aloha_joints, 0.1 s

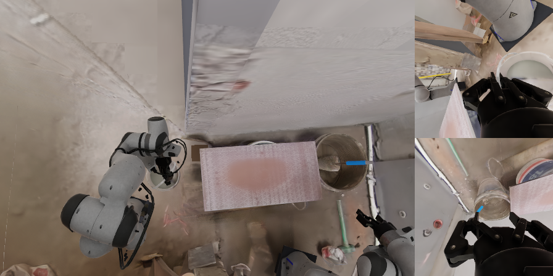R joints -2 -63 -7 -160 -3 125 -9, 347 -522 503, 48 1 -88, -3 100 0, 88. L joints -30 -8 26 -152 -23 99 47, 208 351 275, -68 -38 -62, 34 59 -73, 15. Camera 213 334 1624, 19 -7 -98, 31 -94 13
[-0.521, -0.136, 0.456, -2.650, -0.406, 1.721, 0.827, 0.17, -0.043, -1.104, -0.120, -2.801, -0.048, 2.190, -0.157, 0.99]

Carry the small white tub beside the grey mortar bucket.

[-0.525, -0.124, 0.457, -2.650, -0.394, 1.735, 0.825, 0.53, 0.094, -1.011, -0.034, -2.742, -0.037, 2.199, -0.195, 0.99]
